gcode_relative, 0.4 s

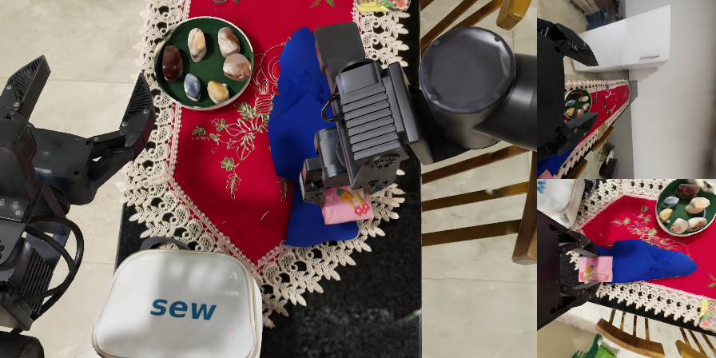R 395 -59 48, -1 0 -100, 21 -98 0, 61. L 482 220 218, 96 -16 -23, -17 -99 -1, 103. Camera 158 17 846, 30 3 -95, 3 -100 -2

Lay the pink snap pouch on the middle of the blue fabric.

T1 G91 G1 X50.7 Y21.7 Z-0.2 A0.0 B0.0 C0.0 S50.3
